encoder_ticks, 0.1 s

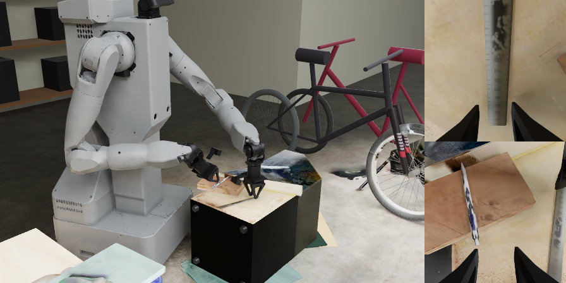R joints 20 -6 17 115 40 -36 60, 368 16 92, 28 61 -74, 90 -44 -2, 35. L joints 39 28 -69 -81 -42 9 76, 531 65 21, 1 0 -100, -77 64 -1, 32. Camera 984 -1645 908, -33 88 -34, 94 35 0
2270,1977,2246,3351,2501,1641,2728,35,2486,2371,1261,1125,1575,2148,2912,32

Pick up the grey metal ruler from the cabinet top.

2309,1984,2183,3363,2457,1690,2696,39,2483,2369,1259,1131,1574,2146,2907,31
